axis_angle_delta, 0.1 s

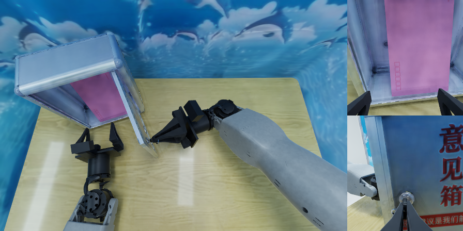R 501 43 138, -38 90 18, 91 41 -10, 4. L 549 232 63, 97 19 -14, 20 -98 1, 79. Camera 414 -7 548, 34 1 -94, 0 -100 -2

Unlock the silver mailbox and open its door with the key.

right position: 0.0 0.0 0.0; gripper: 1.7
left position: 0.5 0.1 0.0; rotation: -0.32 0.88 0.35 0.6; gripper: 8.0
